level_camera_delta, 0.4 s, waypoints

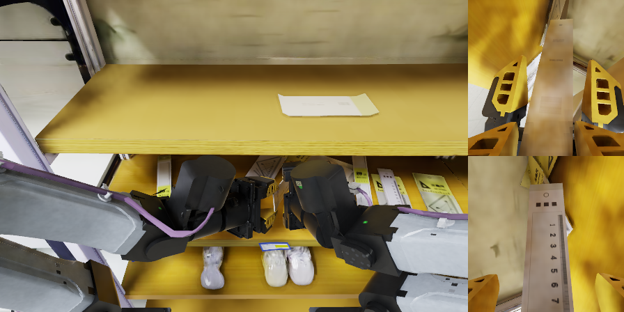R 114 432 401, -16 44 89, 6 90 -43, 66. L 68 406 343, 76 37 54, 4 -85 53, 36. Camera 526, -1 65 76, 100 1 0

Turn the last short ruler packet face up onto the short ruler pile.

R494501504500501500501 L501499501501500500490
